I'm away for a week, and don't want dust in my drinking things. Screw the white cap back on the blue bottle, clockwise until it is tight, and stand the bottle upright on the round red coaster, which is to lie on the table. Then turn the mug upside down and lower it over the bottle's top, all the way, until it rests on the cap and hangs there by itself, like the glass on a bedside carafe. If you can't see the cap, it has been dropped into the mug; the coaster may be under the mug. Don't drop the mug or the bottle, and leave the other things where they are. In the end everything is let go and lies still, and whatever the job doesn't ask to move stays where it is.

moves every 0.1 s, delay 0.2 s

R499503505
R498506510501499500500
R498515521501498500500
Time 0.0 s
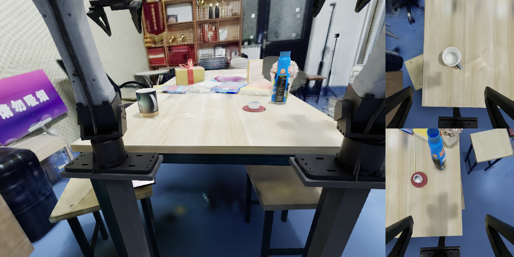C524 R594484386508588547599498487098 L447484406504588547599501490098

R494523529501496500500
R494520521
R493522520500498501495
R491522524502498500495
R489527528502498500500
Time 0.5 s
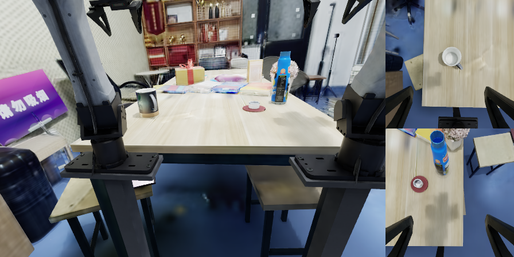C524 R593490394507587549600497491098 L447484406504588547599501490098

R487532527500498501500
R486533526500498501500
R485533524500498501500
R483534522501497501493
R482535520501497501493
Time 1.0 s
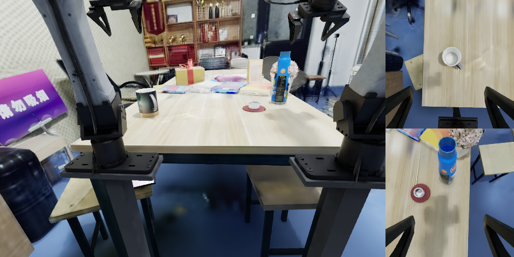C524 R589500406504584554600497497094 L447484406504588547599501490098

R481536518501497501500
R479537516501498501500
R477537514500498501500
R477537512500498501500
R477538509501498501493
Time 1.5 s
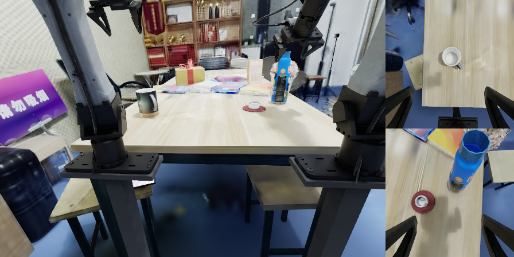C524 R581514415501582558600497503088 L447484406504588547599501490098

R476539506501498501493
R476539504500497502500
R475539501500497502500
R476537499500497502500
R477534496500498501500
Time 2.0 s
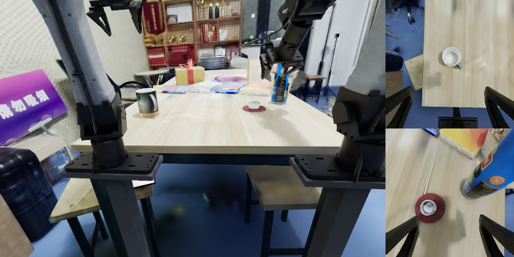C524 R572528420497579561600498509081 L447484406504588547599501490098

R483526497500499501500
R486521496500499501494
R488518496500500501494
R488517495500500501500
R490515496
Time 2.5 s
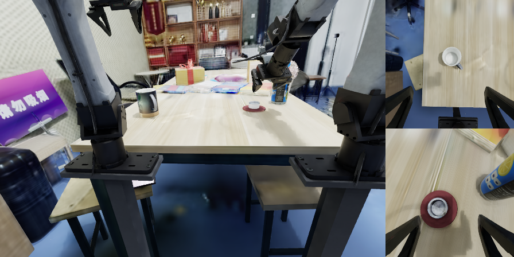C524 R564539419493578563599498513077 L447484406504588547599501490098

R492513496499500501500
R493511497
R493511497500500501500
R492511497
R493511496500499501500
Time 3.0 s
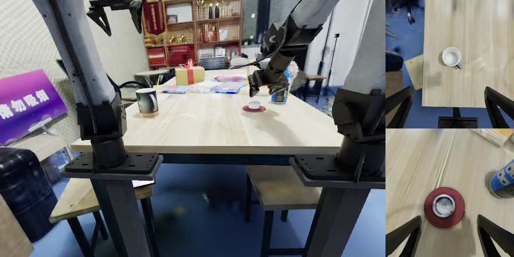C524 R561543418492577563599499514076 L447484406504588547599501490098

R494509497
R496506498
R496504499
R496503499
R496503499
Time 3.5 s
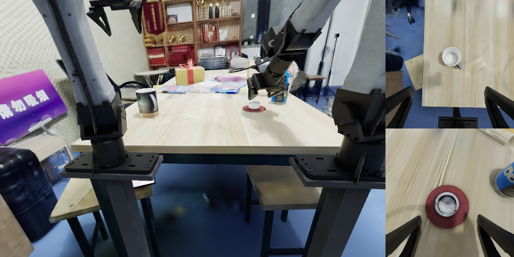C524 R560546417491577563599499515076 L447484406504588547599501490098

R496503499
R497503499
R499502499
hold
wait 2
R499502502
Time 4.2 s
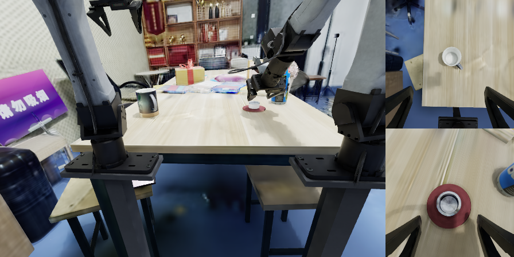C524 R559546417490577563599500515076 L447484406504588547599501490098

R499503503
R500508507
R502510510500501499500
R501511512
R501507513
R501503514
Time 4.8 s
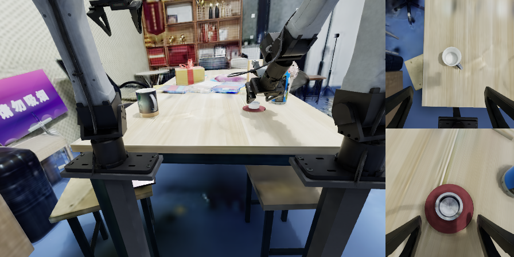C524 R559550418490578562599500515076 L447484406504588547599501490098

R501498515
R501495516503501500492
R501494517503501500492
R501495517504501500500
R502494515503501500500
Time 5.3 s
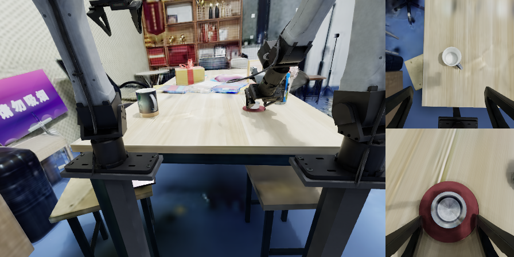C524 R559555420491579561599500515070 L447484406504588547599501490098

R502494513
R502493513503501500500
R502492512503501500500
R502492511503501500500
R502492510
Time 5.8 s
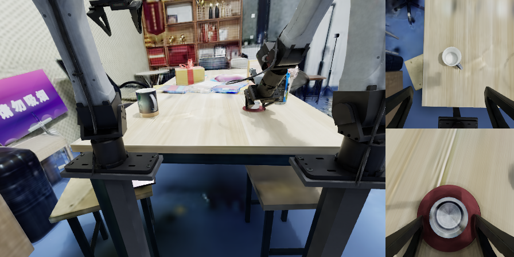C524 R558556422491579561599500515069 L447484406504588547599501490098

R502492510
R502492510
R502493508
R503495506
R502498503
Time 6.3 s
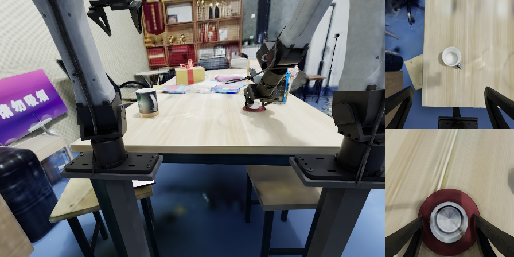C524 R558555423491578562599500515069 L447484406504588547599501490098

R501499501
hold
hold
R501500500500500500460
R501500500500500500460
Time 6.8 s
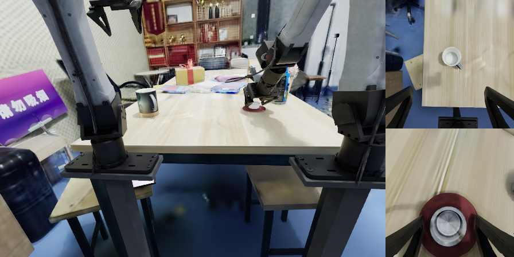C524 R558555424491577563599500515069 L447484406504588547599501490098

R501500500500500500460
R501500500500500500461
R501500500500500500461
R501500500500500500461
hold
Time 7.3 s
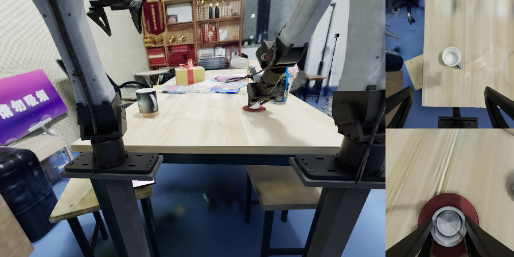C524 R558555424491577563599500515040 L447484406504588547599501490098

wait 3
R500495500 L504500502500500498500
R499491500 L508500504500500496500
R499479501 L517500509499499490500
R499468502502500501490 L527499514499498485500
R498457504506502504490 L538497519498497479500
R496451507509504507490 L544492521499495476500
R497463505507504507490 L534489516501496481500
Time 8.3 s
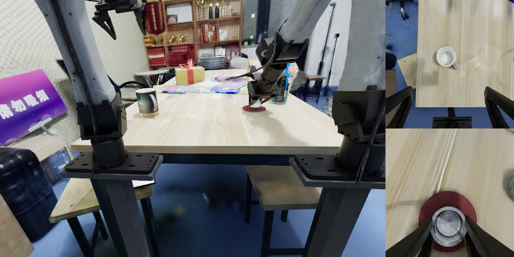C524 R559552424491579561599500514040 L451487408510590543599493491098

R496469504508506510490 L536488514499495480495
R495472504509508514490 L540487514497495478495
R495477502507507512490 L533488512498496481500
R494479498507507515490 L536489512496496480500
R493481497508508518490 L541487512495496478500
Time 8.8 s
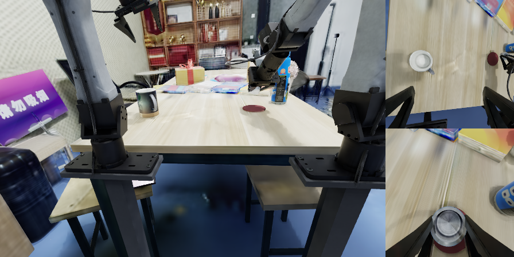C524 R558539428490570570599507507040 L464487414528587539595470497094

R491478496509508522490 L549486512493497476495
R491477494509508524490 L551488510490496475495
R491477493508507525490 L551487508488496475500
R492477492508507525490 L551485506486496475500
R492476491508506526490 L551484504485496475500
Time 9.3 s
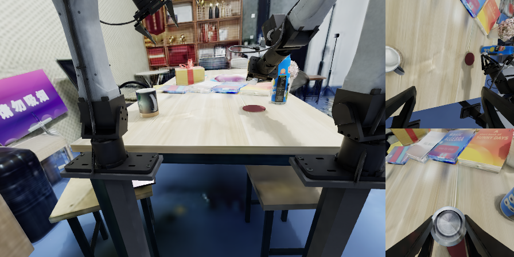C524 R556530431485555582596528499040 L479486418547582531586449506090

R492476490508505526490 L551484502484497476500
R492476488507504527490 L550484499482497477494
R492476487506503527490 L549484498481498478494
R492476485506501527490 L547484496480499479500
R492475484507500527490 L547484495479499480500
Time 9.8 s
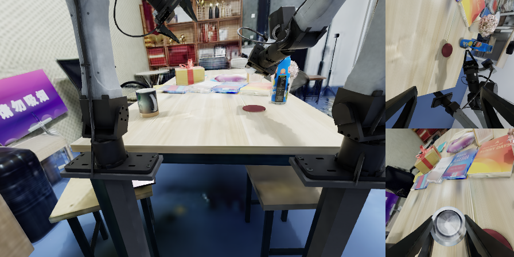C524 R554519431478536591583555498040 L497485419566573517569432522086

R493476482507499527490 L546484493478500481500
R493477481506498527490 L545483491477500482500
R493478480505497526490 L543483490477501483495
R493477479505496526490 L542483489476502484495
R493477477505494526490 L541483487475502485500
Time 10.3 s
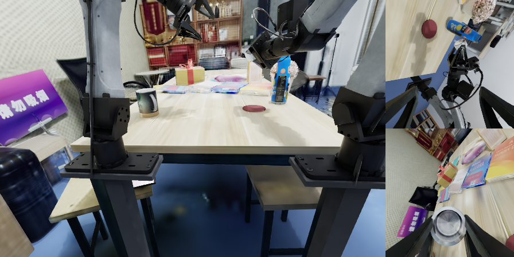C524 R552506427472514595561579506040 L513484417579561499555428543083

R493477476505493526490 L540484486475503486500
R494478474505492526490 L538483485474504488500
R494479473505491526490 L537483484474504488500
R494480472505490525490 L533484484475505490495
R494482471504489524490 L529485484476505491495
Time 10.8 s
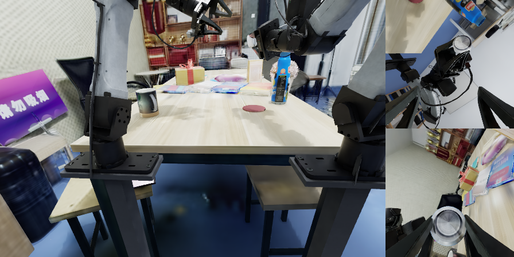C524 R551493421467491594533592520040 L528482413587546481547437562080

R495491478501491517490 L520488489482504494500
R495493479500490515490 L514489491487503495500
R495492479501490514490 L510488493491502495500
R495491478502490513490 L510488493492502496500
R495495482501492510490 L508490494494502496500
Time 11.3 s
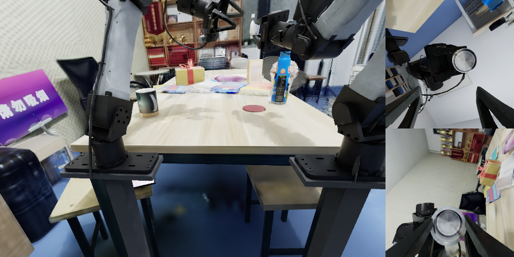C524 R551485413464474590506595530040 L536481409588535469546450573076

R496499484500493508490 L507492496496502497500
R496499485500494507490 L505493497497502497500
R496498484500494506490 L505493498498502497500
R496498485501494505490 L505493498498502497500
R496499485501494505490 L505493497498502497500
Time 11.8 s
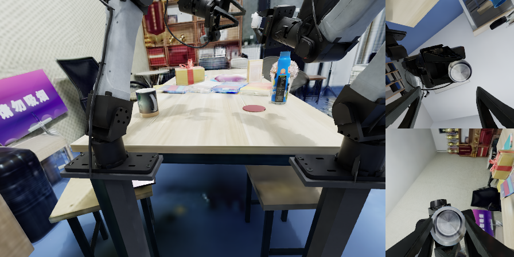C524 R551481409462466586492594534040 L537480408589533467546453576076

R495501487500494504490 L504495497498502497500
R496502487500494504490 L502497498
R496502489500495503490 L501498500
R496504491499496501490
R497505493498497500490
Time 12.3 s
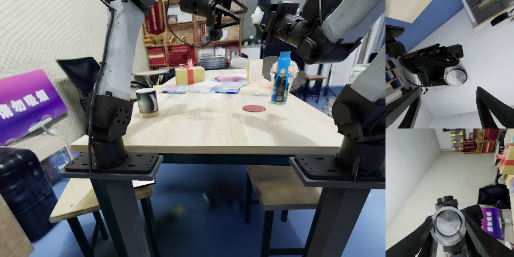C524 R550478406461461583485592536040 L539478407589530465546453576076

R497505493
R497506493
R497507494
R497505496
R498504498
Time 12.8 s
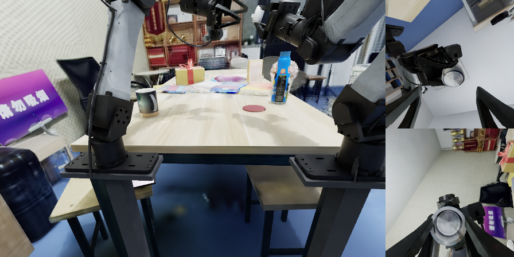C524 R550478405460460583483592536040 L539478407589529465545453576076

R499503499
R499502499
hold
hold
hold
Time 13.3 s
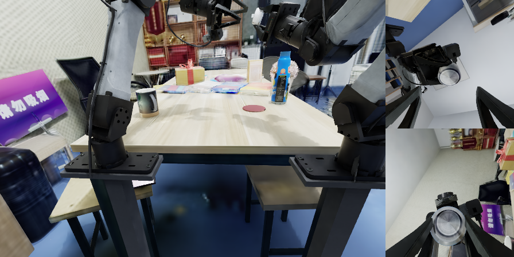C524 R550479404459462583483592534040 L539478407589529465545453576075

hold
L502501499
L504501498
L510502496
L515503492
L516505489
L512502488498499503500
L508497488499498502500
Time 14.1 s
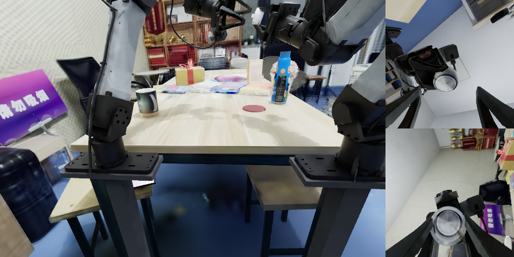C524 R550479404459462583483592534040 L543479408589528464546451574075

L504493490
L503493489500498501492
L503493490500498501492
L504494490
L502494491
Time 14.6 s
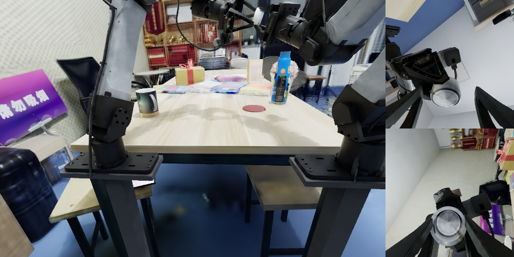C524 R550479404459462583483592534040 L548481406589529464546453575070

L500494492
L499493493
L498493493
L497492493503499500500
L497492494503499499500
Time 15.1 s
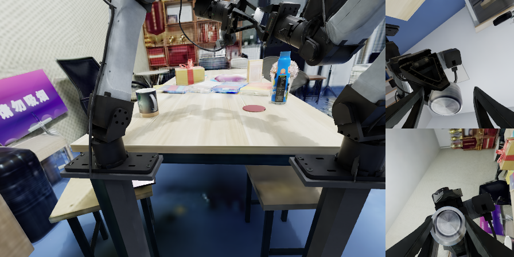C524 R550479404459462583483592534040 L550482405588529463546455576068

L496491494503499499500
L496492494503499499500
L497492495
L499495497
hold
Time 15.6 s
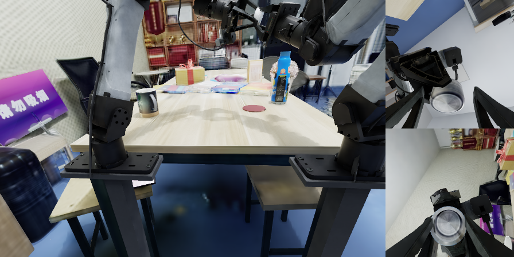C524 R550479404459462583483592534040 L550481403589529464546454576068

L500503501
L500503501
hold
hold
L500500501500500500460
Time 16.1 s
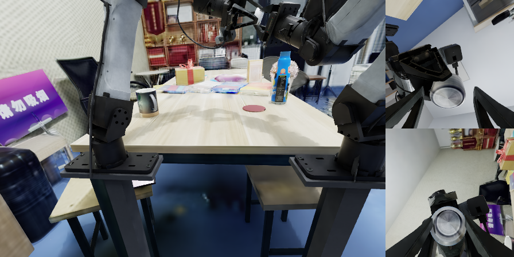C524 R550479404459462583483592534040 L549480403589529465545453576068

L500500501500500500460
L500500501500500500460
L500500501500500500460
L500500501500500500460
L500500500500500500460
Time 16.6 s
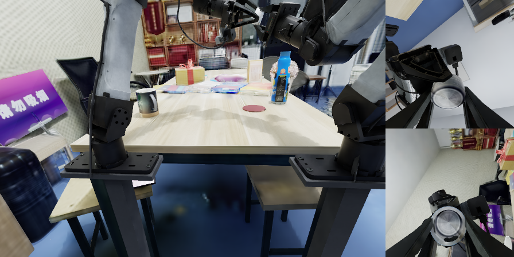C524 R550479404459462583483592534040 L549480403589529465545453576041

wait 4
R500500500500500500527
R500500500500500500527
R503502495500500500523
R506505490
R510509485501502498500
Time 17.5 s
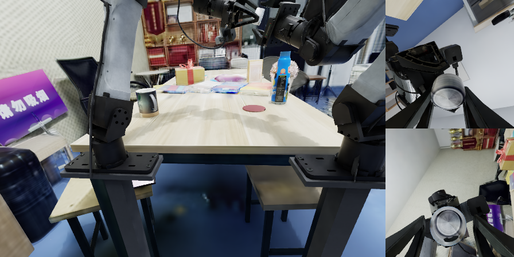C524 R550479404459462583483592534066 L549480403589529465545453576041

R513512482501503497500
R515514488502506492500 L498500499500499502490
R515513495502508488500 L496500497500497504490
R514514507502511484506 L489500493501494508490
R513514515502513480506 L483499489502491511490
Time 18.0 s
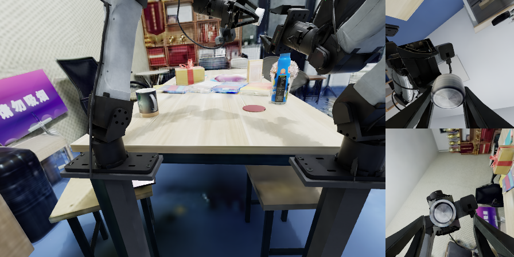C524 R555485399462464585489593534066 L549480403589530465545454576041

R514518521501515478505 L475499483503487515490
R516517523501516477500 L470501481503485518490
R518513523502517476500 L466506481502483520490
R520509524503517475500 L463510483503482521490
R520508524503517476506 L461515485503482522490
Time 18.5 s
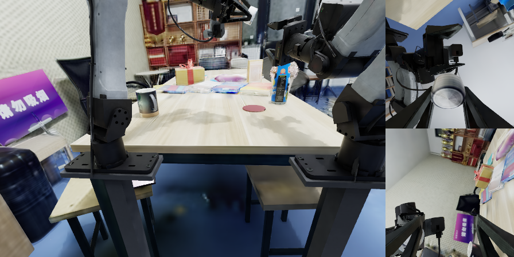C524 R559495404467475591516594531073 L541480397586545477543459581041

R520509524502516476506 L460516486503482522490
R517505518502513482500 L470514493503486516490
R517503517502512482500 L469515493503487516490
R518506518501512482500 L464517491502486517490
R517506517501511483500 L467516490502488515490
